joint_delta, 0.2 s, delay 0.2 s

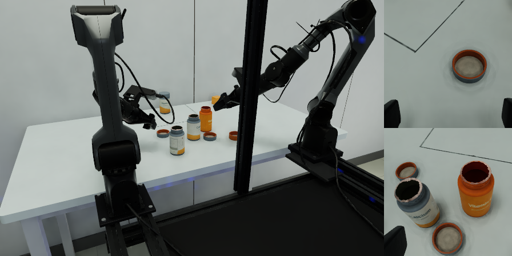R joints 47 72 -18 46 -19 -27, 249 -120 134, 69 41 -60, 42 -90 -13, 92. L joints -4 98 -33 70 -35 -29, 338 160 82, 50 -58 -64, -80 -60 -8, 87. Camera -546 377 446, 83 -39 -40, -42 -91 0

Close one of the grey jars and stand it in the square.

R655623474577320513493 L496611392624421460499
